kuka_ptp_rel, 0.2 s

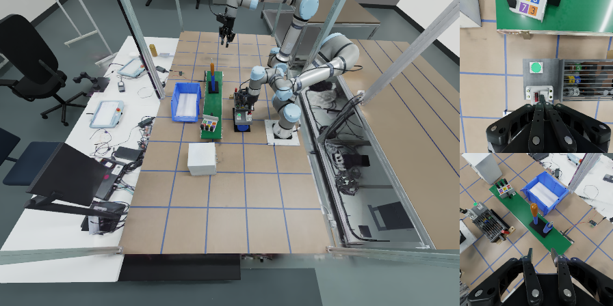R joints 94 -98 97 -102 -78 -40, 474 -143 390, 20 23 -95, 72 -69 -2, 45. L joints -72 -58 -138 -74 90 14, 283 320 182, 1 0 -100, 5 -100 0, 0. Camera 461 1142 1032, -4 -49 -87, -100 0 5

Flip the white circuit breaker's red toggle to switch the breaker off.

R: PTP_REL {A1 0.22, A2 0.16, A3 -0.28, A4 0.88, A5 1.01, A6 -4.15}
R: GRIP(45.1)
L: PTP_REL {A1 0.64, A2 0.12, A3 -0.01, A4 -0.14, A5 0.00, A6 0.64}
L: GRIP(0.3)
